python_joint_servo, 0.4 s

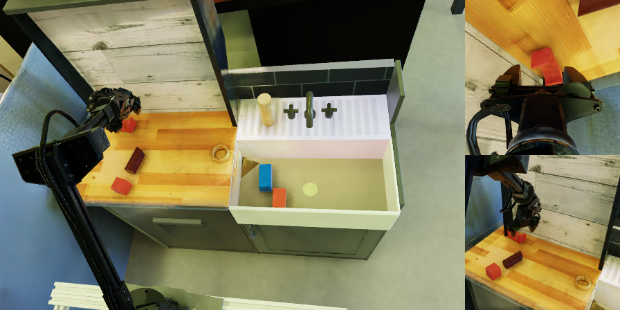R joints 20 42 -5 39 31 -67, 424 208 55, 29 43 -85, -84 54 -1, 55. Camera 11 -251 700, 44 24 -87, 15 -97 -19
arm.servo_j([0.357, 0.725, -0.089, 0.687, 0.542, -1.175])
arm.gripper.move(0.055)

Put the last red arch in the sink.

arm.servo_j([0.364, 0.727, -0.087, 0.691, 0.543, -1.179])
arm.gripper.move(0.056)
